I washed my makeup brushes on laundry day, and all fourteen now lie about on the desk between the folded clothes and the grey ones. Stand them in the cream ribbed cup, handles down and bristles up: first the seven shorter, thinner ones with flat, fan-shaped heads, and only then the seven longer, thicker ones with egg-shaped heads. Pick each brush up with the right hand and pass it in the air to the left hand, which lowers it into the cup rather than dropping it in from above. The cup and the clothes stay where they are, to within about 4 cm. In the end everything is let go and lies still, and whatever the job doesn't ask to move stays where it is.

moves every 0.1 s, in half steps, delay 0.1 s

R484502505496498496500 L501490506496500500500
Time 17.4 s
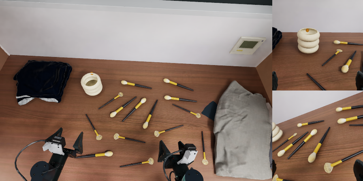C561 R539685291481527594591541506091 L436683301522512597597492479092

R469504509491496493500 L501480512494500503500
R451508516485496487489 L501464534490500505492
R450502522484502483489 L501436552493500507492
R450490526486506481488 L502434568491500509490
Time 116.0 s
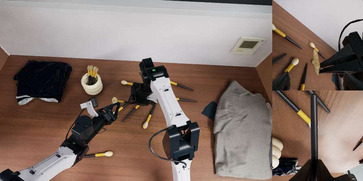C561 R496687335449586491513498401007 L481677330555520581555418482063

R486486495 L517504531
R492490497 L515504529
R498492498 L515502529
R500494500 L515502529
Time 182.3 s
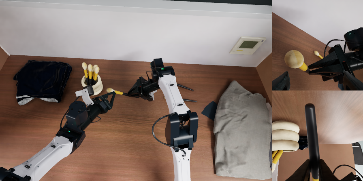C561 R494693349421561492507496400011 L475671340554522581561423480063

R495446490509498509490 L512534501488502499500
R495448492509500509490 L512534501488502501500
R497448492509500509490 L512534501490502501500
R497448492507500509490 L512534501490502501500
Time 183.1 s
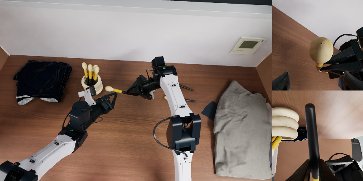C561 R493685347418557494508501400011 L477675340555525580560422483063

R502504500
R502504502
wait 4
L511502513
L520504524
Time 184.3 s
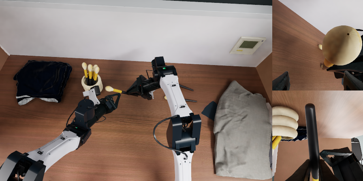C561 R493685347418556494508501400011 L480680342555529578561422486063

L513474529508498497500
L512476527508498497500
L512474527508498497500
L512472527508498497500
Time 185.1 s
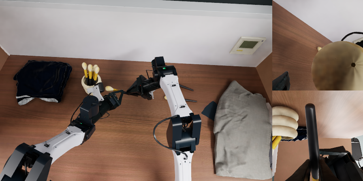C561 R493685347418556494508501400011 L483681346555529578561423485063

L501472516508498497500
L501472516508498497500
L501472516506498497500
L501476512506498497500
L499488506
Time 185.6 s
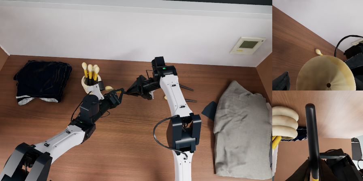C561 R493685347418556494508501400011 L484678348555526579561422483063

L498496502
hold
hold
L500498502500500500460
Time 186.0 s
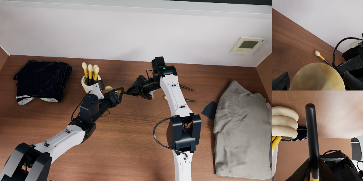C561 R493685347418556494508501400011 L484678348555525580561422483063

L500498502500500500460
L500500502500500500477
hold
hold
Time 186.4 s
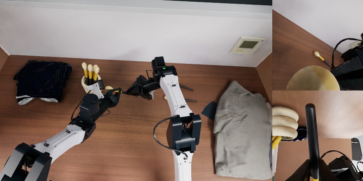C561 R493685347418557494508501400011 L484677349555525580560422483022

hold
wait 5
R500500500500500500507 L500500500500500500495
L502500500500500500495
L500500500500500500494
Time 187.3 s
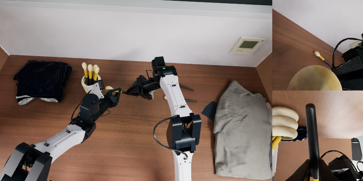C561 R493685347418557494508501400011 L484678349555525580561422483018

L500500500500500500494
L500500500500500500494
L500500500500500500495
L498500500500500500495
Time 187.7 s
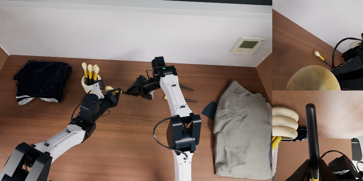C561 R493685347418557494508501400011 L484678349555525580560422483013

L498500500500500500495
R510496501500500500529 L490498503500500500507
R520492502500500500529 L482496506
R538488503499500494515 L467484511499500510500
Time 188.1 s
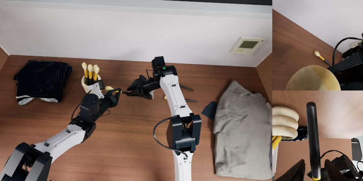C561 R493685347418557494508501400031 L484678349555525580561422483013

R561490509501502486500 L451474518498498518500
R578504515504504478500 L444446525504502526500
R586516519508504473500 L442416529513506529500
R588530514507504469500 L440406531517508531500
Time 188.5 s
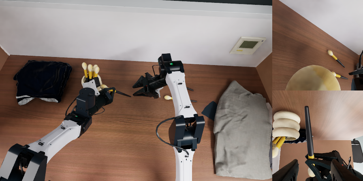C561 R500681347420560494507498400039 L477681351549538578568427493013

R589538512507506467500 L442410531515510535500
R589540510507506465500 L442420531511512537500
R591540506503506466500 L441422533511512537500
R593538502503506466500 L441428537511514539500
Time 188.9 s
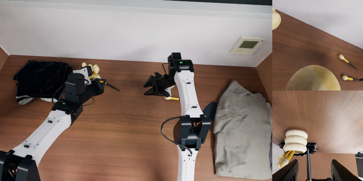C561 R515685351431573500502501400039 L464670358542548577581441493013

R593536502503506466500 L441444539505514540500
R592534500501506464500 L440464543502514542500
R593528502503504464500 L438472546500516542500
R595528502503504464500 L436474548500516544500
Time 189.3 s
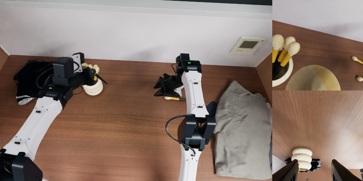C561 R528691352443582503498502400039 L454662365534557575590458491013

R595528504503504464500 L434476550500516544500
R597528504501504464500 L465482539500516542500
R597530506501504462500 L494488527497516540500
R597532508499504462500 L486506529495516541500
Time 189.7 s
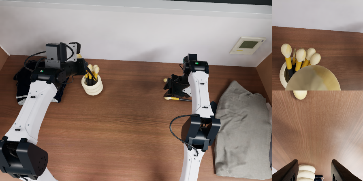C561 R541694353457590506495504400039 L446659372526567570596476487013

R597538508497504462500 L469522537495516541500
R599540505497504464500 L467550531495514535500
R599538503495504464500 L472572519494512527500
R599538503495504464500 L474582506497508516500
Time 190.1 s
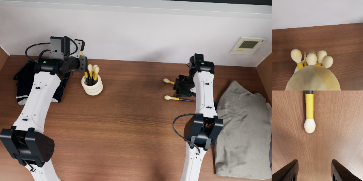C561 R554698355472596508492506400039 L443663377519573566598492481013

R597542506495504462500 L478594496497504510500
R585556503495504462500 L481604484493502507500
R577566503497504462500 L484588479494502505500
R551554490494504472500 L486548483
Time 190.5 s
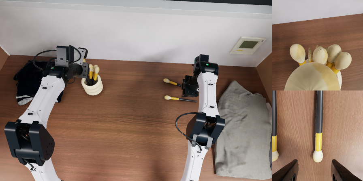C561 R567705358488599510490509401039 L441679378516574565598496479013

R536548481492504477500 L488536483
R529538487496504480500 L491530487
R525532488498504480500 L490536483
R519510488499504484500 L490524483
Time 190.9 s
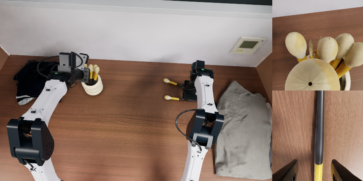C561 R571717358497600507490507401039 L440687378516575564598497479013

R515502489499502488500 L491514487
R513498493501502492500 L491510489
R511502491501502492500 L491510487
R509502491499502494500 L491510487
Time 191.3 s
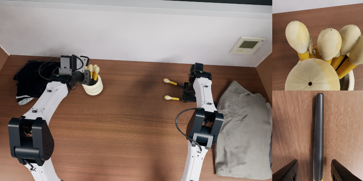C561 R573721358501600507489507401039 L440690377516575564598497480013

R507500491499502494500 L491510487
R507496493499502494500 L491508489
R507502491499502494500 L493506487
R509506489499502494500 L493502489
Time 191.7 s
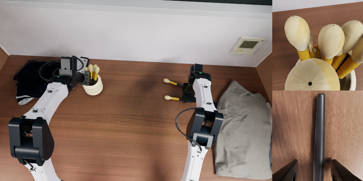C561 R573723358501600508489508401039 L440691377516575564598497479013

R507506487497502494500 L491502489
R507498487497502494500 L491500489
R507498487497502494500 L493500489
R507498487497502494500 L493496491
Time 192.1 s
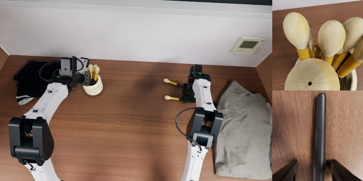C561 R573724359501600508489508401039 L440692376516575564598497479013

R507498487497502494500 L495490494
R509498487497502494500 L498484498
R507498487497500494500 L500484500
R507498489 L502488500
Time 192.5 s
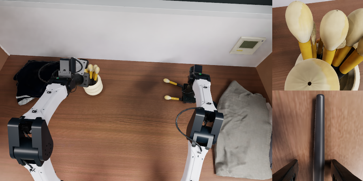C561 R573724358502600508489508401039 L439693376516576563598498479013

R505498494 L502496500
R502498498
hold
hold
